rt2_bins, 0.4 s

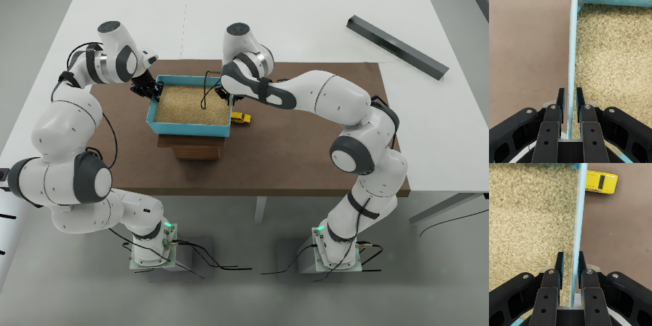R 438 59 261, 2 11 -99, 2 -99 -11, 18. L 449 369 261, 3 -12 -99, -1 -99 12, 17. Camera -292 -6 1159, 45 1 -89, 1 -100 0

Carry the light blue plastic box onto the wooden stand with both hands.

0 125 126 159 129 127 127 79 127 127 156 128 127 128 80
